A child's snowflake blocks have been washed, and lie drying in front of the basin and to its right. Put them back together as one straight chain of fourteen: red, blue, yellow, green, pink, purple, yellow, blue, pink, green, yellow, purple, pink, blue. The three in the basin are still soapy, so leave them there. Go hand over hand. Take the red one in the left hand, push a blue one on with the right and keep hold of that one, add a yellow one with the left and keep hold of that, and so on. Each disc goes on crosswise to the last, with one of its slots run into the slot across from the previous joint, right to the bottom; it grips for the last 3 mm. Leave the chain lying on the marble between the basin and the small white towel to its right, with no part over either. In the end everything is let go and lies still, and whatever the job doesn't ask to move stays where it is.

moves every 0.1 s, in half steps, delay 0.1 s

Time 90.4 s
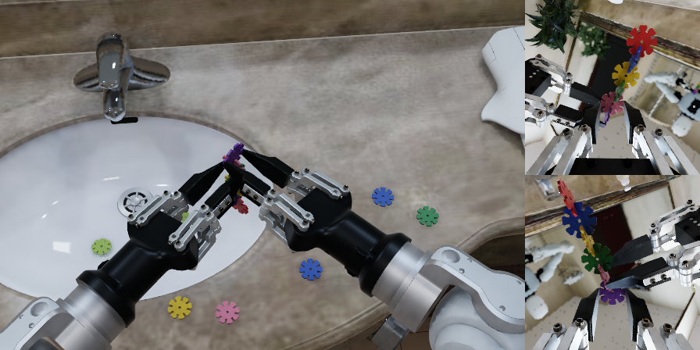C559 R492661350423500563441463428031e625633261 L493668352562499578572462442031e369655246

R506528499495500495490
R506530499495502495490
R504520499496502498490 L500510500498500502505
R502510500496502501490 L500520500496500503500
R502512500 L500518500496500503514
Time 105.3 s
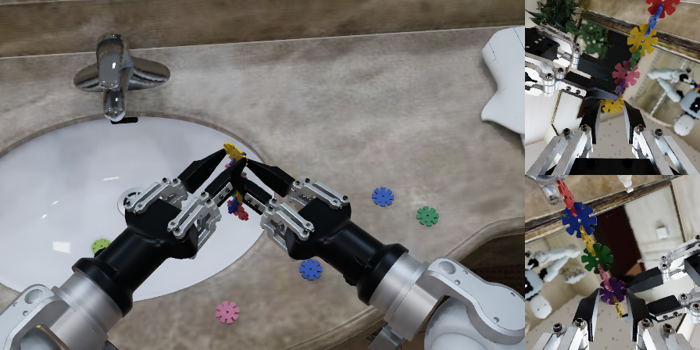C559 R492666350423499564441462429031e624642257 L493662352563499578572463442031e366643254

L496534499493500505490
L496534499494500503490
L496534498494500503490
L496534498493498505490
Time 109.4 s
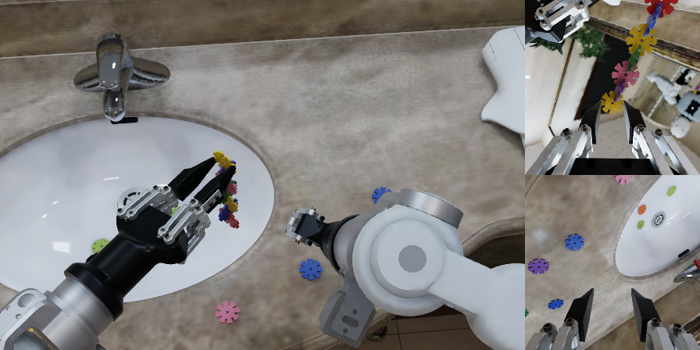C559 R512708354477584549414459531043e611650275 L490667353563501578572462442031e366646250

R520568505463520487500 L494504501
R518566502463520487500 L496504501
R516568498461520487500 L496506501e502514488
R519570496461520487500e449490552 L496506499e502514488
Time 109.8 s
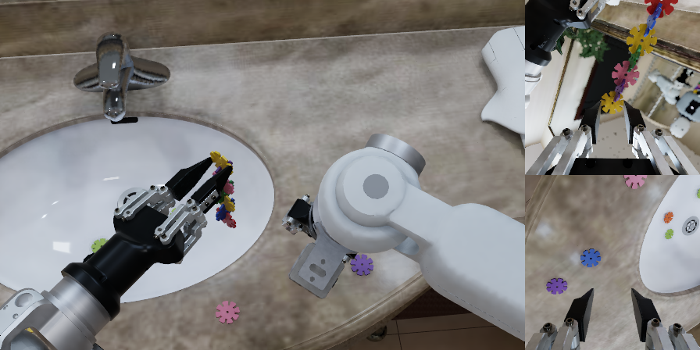C559 R514720356489596527419476553043e599653285 L489668354563500578572462442031e366646250

R517566496463518487500e453480550 L496504499
R522554499470516486500 L496502501
R519546494475514489500 L496500501
R517542490483508494500e483480524
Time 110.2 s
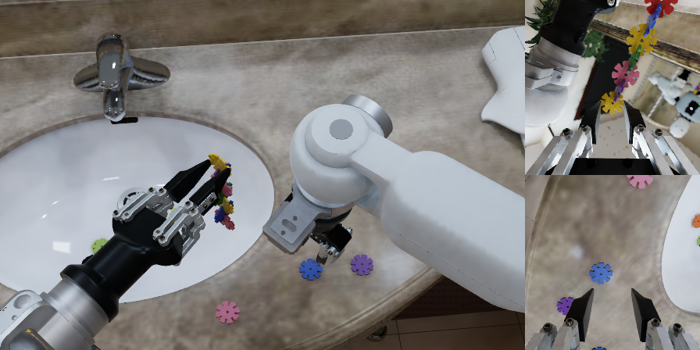C559 R514728357496599510424490565043e591651293 L489669354563501578572462442031e366647249

R518538488487504494500e493470519
R525532493491502493500 L498500500
R519530492491502493500
R518532486489502494500e494478513
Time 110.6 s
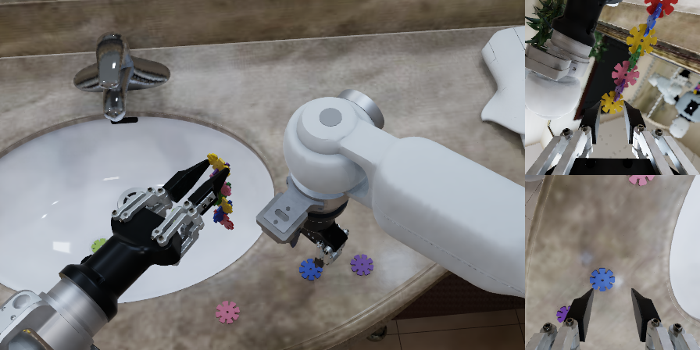C559 R514733357498600505427495568043e588648297 L489669354563501578572462442031e366648248

R516532486489502494500e496472516
R525526495493502493500 Le501510492
R519520490495502495500 Le501510492
R518518486495500495500
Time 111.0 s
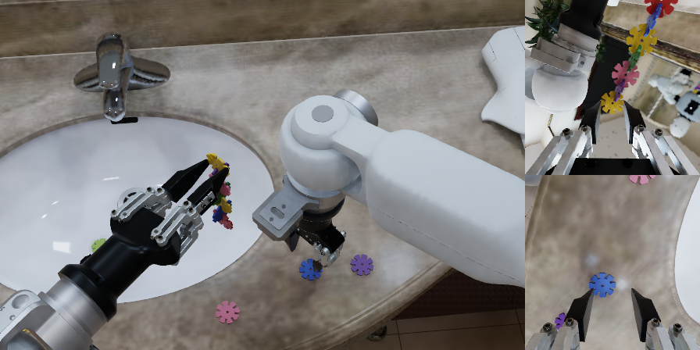C559 R514735357498600502428498569043e587645299 L488669354562501578572462442031e366648248

R518516486494500497500
R518516488494500497500
R518514488494500497500e502494500
R518514488494500497500e502494500
R515510494
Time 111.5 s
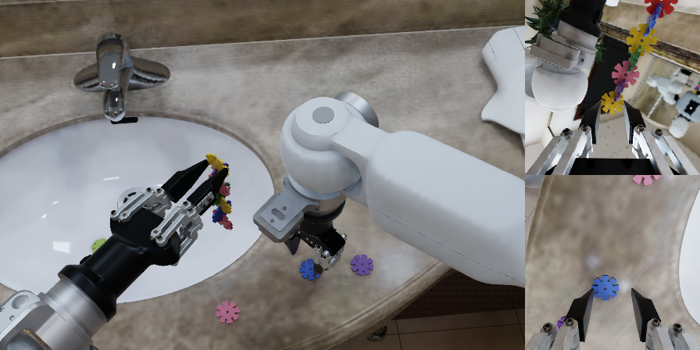C559 R515736356499600500428499569043e587645299 L488669354562501578572462442031e366649247

R509506495
R505504495
R505504495
R502502498
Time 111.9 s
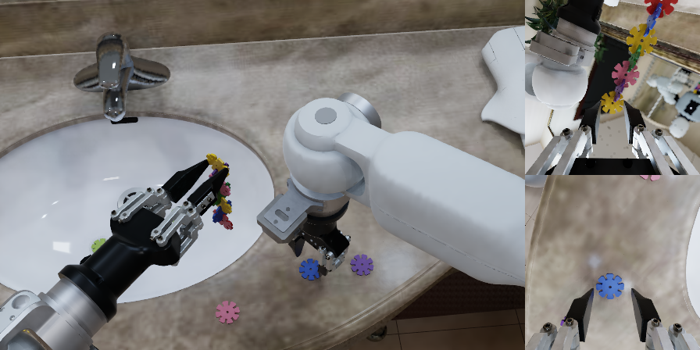C559 R516737356499600500428500569043e587644299 L488669354563501578572462442031e366649247

hold
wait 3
R498506500
R498510500
R500512500
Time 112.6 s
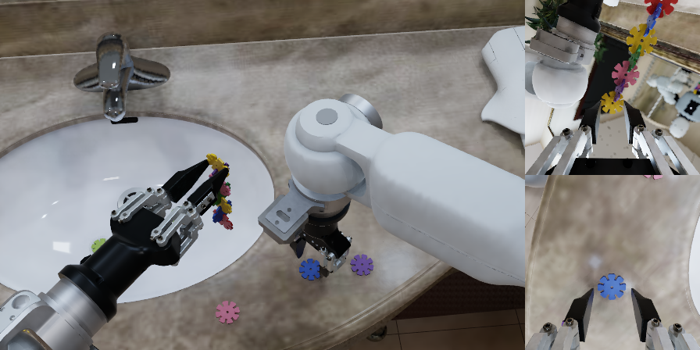C559 R517737356499600499428500569043e587644299 L488669354563501578572462442031e366649247

R500510498e496476512
R500506500500500498496e496476512
R506502503501500496495
hold
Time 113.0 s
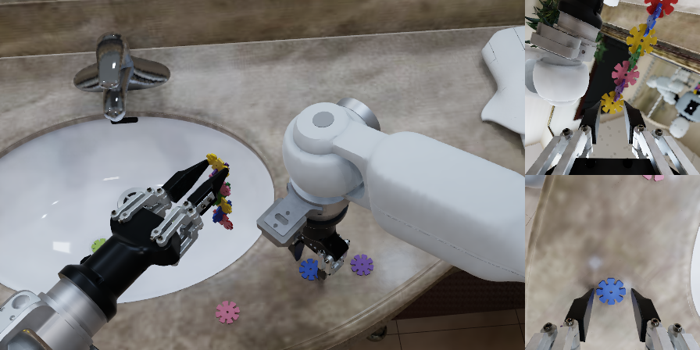C559 R516739355500600499428500569042e587642300 L488669354563501578572462442031e366649247

hold
hold
hold
hold
R502502500500500500477
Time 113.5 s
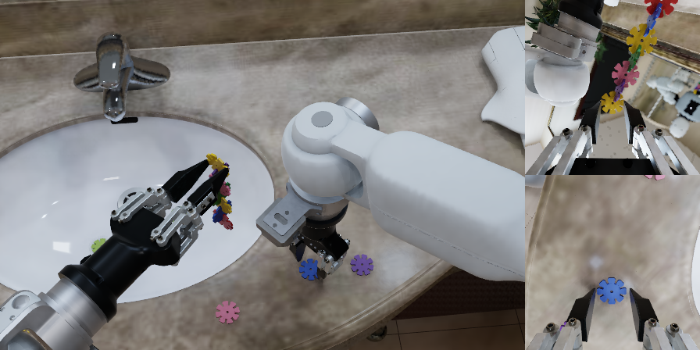C559 R516739355500600499428501569040e586642300 L488669354563501578572462442031e366649247

R502502500500500500477
R500502500502500500484
R502502500500500500487
R502502498500500500487
